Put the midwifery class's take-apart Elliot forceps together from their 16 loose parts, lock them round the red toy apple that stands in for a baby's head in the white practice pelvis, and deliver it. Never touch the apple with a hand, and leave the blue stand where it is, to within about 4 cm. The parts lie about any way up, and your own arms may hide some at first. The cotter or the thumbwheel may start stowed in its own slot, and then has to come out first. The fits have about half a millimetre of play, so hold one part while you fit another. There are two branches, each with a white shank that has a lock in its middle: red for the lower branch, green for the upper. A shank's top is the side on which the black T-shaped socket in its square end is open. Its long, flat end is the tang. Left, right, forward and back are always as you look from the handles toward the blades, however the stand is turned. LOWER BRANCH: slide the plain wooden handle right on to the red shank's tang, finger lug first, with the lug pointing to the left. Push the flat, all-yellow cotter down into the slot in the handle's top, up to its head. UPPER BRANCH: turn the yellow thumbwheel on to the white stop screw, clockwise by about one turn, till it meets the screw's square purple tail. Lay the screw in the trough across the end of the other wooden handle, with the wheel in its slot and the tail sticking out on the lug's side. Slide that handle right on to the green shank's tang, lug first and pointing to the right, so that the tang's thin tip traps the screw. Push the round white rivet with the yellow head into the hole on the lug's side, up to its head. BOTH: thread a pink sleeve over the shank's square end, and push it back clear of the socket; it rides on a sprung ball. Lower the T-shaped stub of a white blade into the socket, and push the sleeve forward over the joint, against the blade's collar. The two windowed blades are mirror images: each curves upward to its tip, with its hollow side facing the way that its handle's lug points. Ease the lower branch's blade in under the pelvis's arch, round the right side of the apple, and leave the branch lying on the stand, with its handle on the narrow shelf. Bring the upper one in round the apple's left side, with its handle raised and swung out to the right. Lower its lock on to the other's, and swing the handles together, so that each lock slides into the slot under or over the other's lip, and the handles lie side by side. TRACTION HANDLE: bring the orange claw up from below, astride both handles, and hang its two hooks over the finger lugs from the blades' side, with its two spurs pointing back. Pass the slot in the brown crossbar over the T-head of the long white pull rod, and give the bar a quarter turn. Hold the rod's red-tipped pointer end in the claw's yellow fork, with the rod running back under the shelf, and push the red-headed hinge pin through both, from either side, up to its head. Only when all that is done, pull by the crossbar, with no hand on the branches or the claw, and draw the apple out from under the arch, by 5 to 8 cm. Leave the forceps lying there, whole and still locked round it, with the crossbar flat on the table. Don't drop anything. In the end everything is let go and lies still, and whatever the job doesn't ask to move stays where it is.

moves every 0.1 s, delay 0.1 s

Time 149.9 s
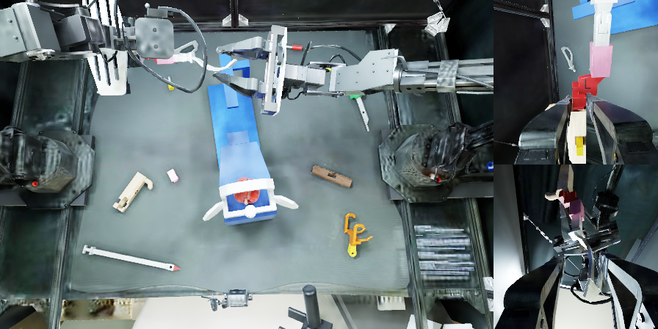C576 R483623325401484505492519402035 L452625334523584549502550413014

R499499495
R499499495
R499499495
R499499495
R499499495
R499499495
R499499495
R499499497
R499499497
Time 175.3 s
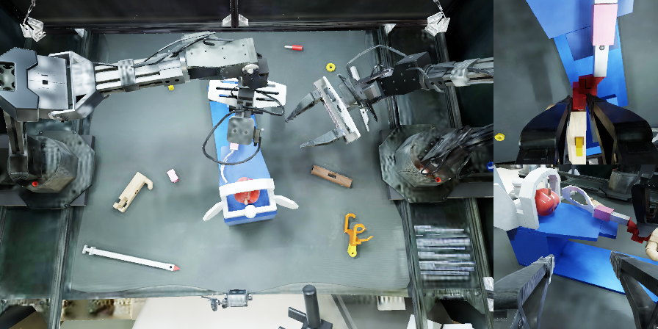C576 R523668309412520456454494589058 L498672323499600499401499510014

R501509499497500496500 L498491501
R500509499497500497500 L498491501
R500509499497500497500 L498491501
R500509499497500497500 L498491501
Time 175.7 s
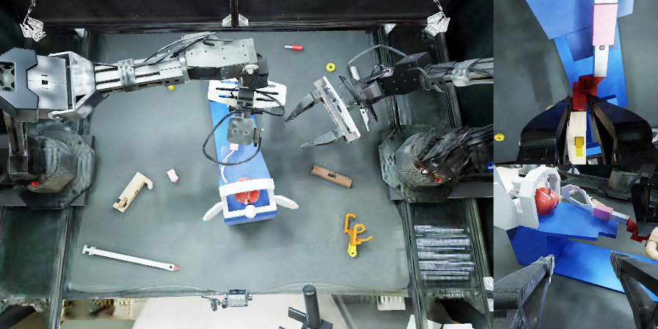C576 R523668309412520456454494589058 L498671323500600499400500510014

R500508499496500497500 L498493501
R500508499496500497500 L499496501
R500509499497500497500
R500510499497500496500
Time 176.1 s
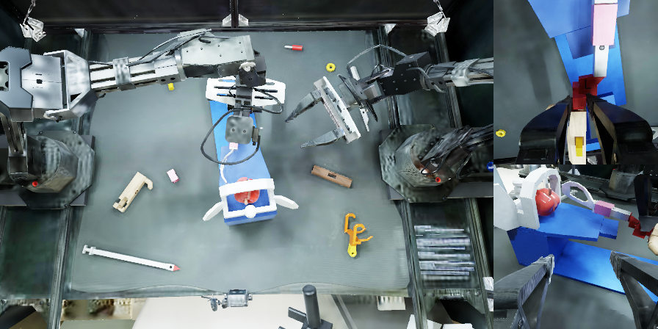C576 R523668309413520456454494588058 L497670323501600499400501509014

R500510499497500496500
R500510499497500496500
R500509500497501497500
R500509499497500497500
R500509499496500497500 L499500497500499500490
R500509499496500497500 L498501493500497500490
R500509499497501496500 L497500491500496500490
R500509499497500496500 L497500489500496500490
R500509499497500497500 L498501486500497499490
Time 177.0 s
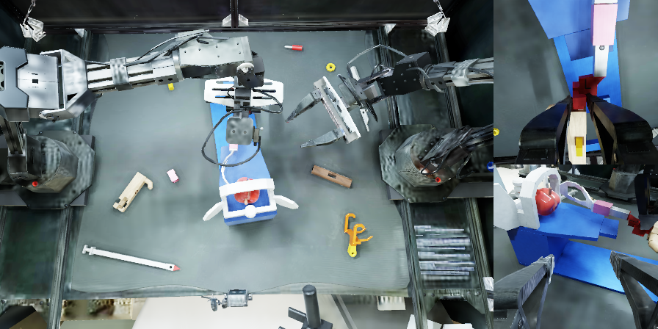C576 R523668309413520456454494589058 L496670322500600499400500503014

R500509499497500497500 L498501485500497499490
R500509499496500497500 L498501486500496500490
R500509499496500497500 L498501486500496500490
R500509500497501497500 L498502487500496500490
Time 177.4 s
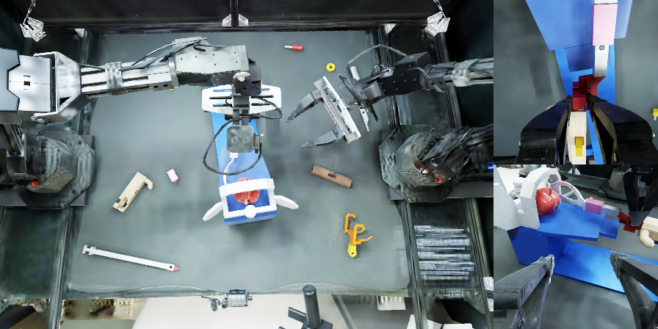C576 R523668309413520456454494588058 L495670318501600499400501497014

R500509500497501497500 L498502486500496499490
R500510500497501496500 L498502487501495499490
R500510499497500496500 L498502487501494500490
R500509499497500497500 L499501490500496500490
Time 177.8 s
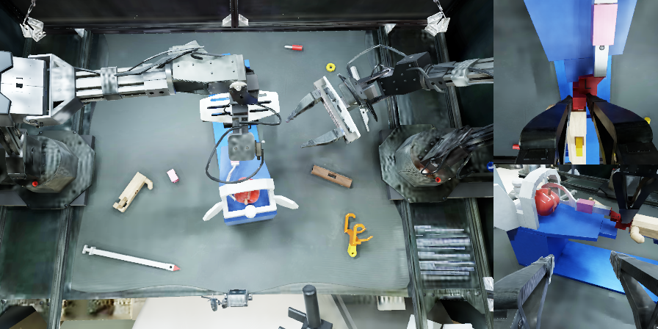C576 R523668309412520456454494589058 L494671314501600499401501489014

R500509498497500497500 L500501494
R500509499497500497500 L501500497
R500509499497500497500 L501501497
R500509499497500496500 L501501497
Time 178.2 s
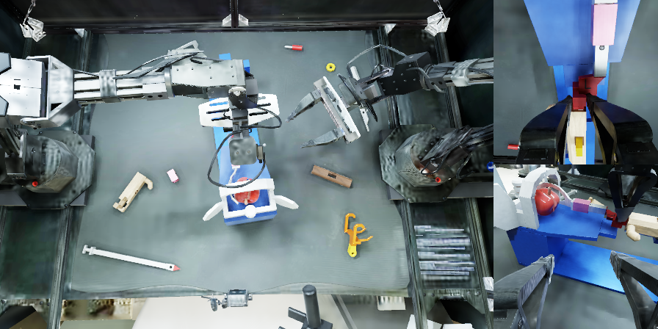C576 R523668309413520456454494589058 L494671313501600499401501487014

R500510498497500496500 L501501497
R500509499497500497500 L501501498
R500508499497500497500 L502500497
R500509499497500497500 L502500497
R500509499497500497500 L502500497
R500508499497500497500 L502500497
R500509499497500497500 L502500497
R500509499496500497500 L501501498
R500508499497500497500
R500509499497500496500
R500509499497500497500
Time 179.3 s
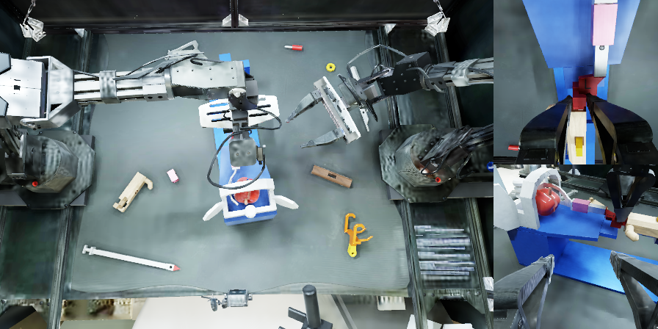C576 R523668309413520456454494588058 L494671313501600499401501487014

R500509499497501497500
R500508500497501497500
R500509499497500496500
R500510499497500496500
R500509499497500497500 L501502500
R500509499497500497500 L501503500
R500509499497500497500 L501505502
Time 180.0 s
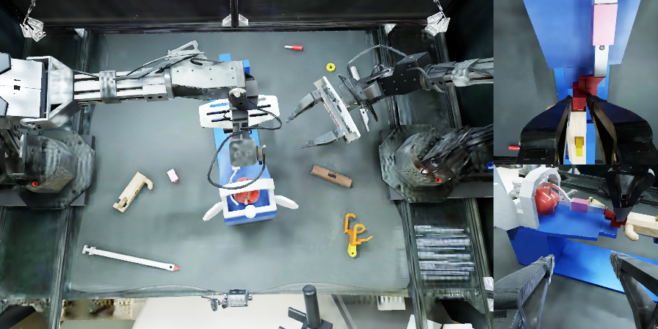C576 R523668309413520456454494589058 L494671313502600499401502487014

R500509499497500497500 L501506502500499500490
R500509499497500497500 L500506501
R500509499497500497500 L499506501
R500509499497500497500 L497506501
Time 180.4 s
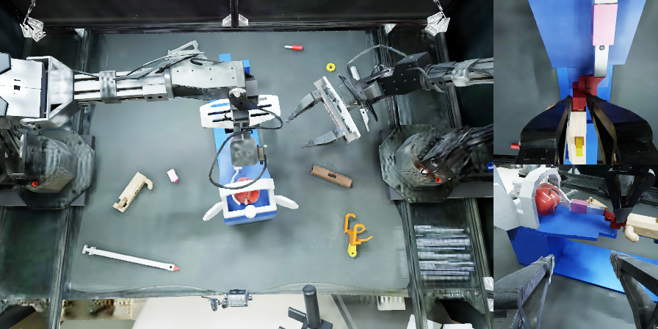C576 R523668309413520456454494589058 L495671313503600500401503487014

R500509499497500497500 L497506501
R500510499497500496500 L497506501
R500510499497500496500 L497506501
R500509499497500497500 L497507501
R500509499497500497500 L498505501
R500509499497500497500 L498505501
R500509499497500497500 L498505501
R500509499496500497500 L498505501
R500509499496500497500 L498506501
R500509499497501496500 L498505501
R500509500497501496500 L498505502
R500509499497500497500 L498505501
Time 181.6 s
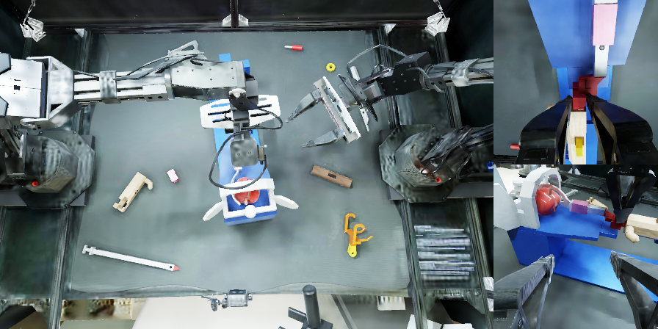C576 R523668309412520456454494589058 L495671313503600500401503487014

R500509499497500497500 L498505501
R500509499496500497500 L498505501
R500509499496500497500 L498506501
R500509499497500497500 L498507502
R500510499497501496500 L498508501
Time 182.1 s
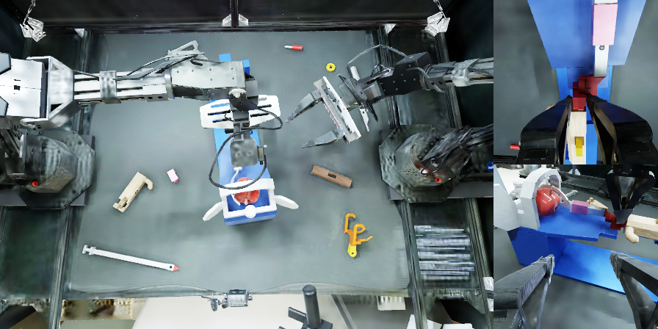C576 R523668309413520456454494588058 L495671313503600500401503487014

R500509500497501496500 L497508501
R500509500497500497500 L498507502
R500509499497500497500 L498505501
R500510499497500497500 L498505501
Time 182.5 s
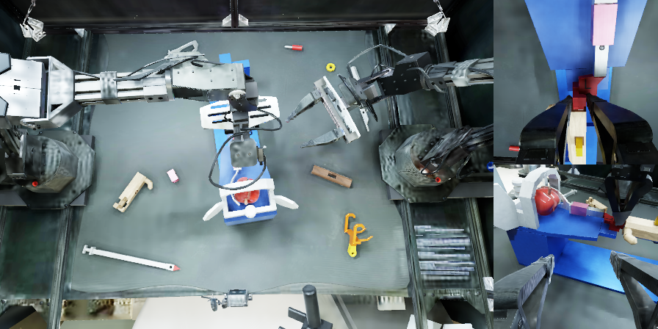C576 R523668309412520456454494589058 L495672313503600500401502487014

R500510499497500497500 L499504501
R500510499497500496500 L499504501
R500509499497500496500 L499504502
R500509499497500497500 L499504501
R500508499497500497500 L499504501
R500508499497500497500 L499504501
R500509499497501497500 L499504502
R500509499497501497500 L499503501
R500508499496500497500 L499502501
R500509499497500496500 L499502501
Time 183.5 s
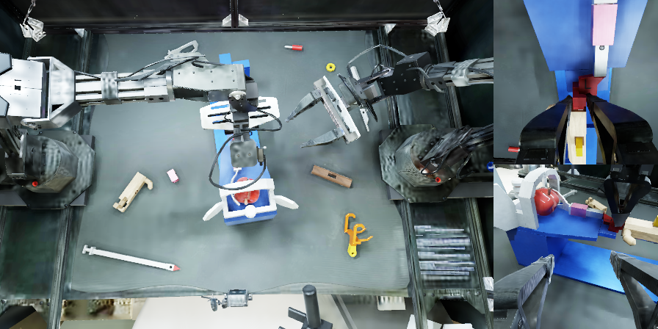C576 R523668309412520456454494589058 L494673313502600499401502487014

R501509498497500496500
R500509499497500497500
R500509499497500497500
R500510499497500497500
R500510499497500497500
R500509499497500497500
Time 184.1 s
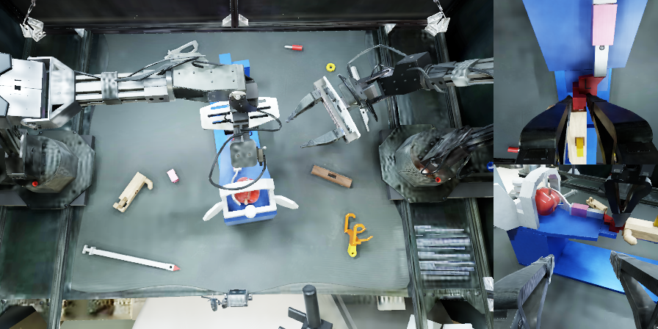C576 R523668309413520456454494588058 L494673313502600499401502487014

R500509499496500497500
R500509499497500497500
R500510499497501496500
R500509499497501496500
R500509500497500497500
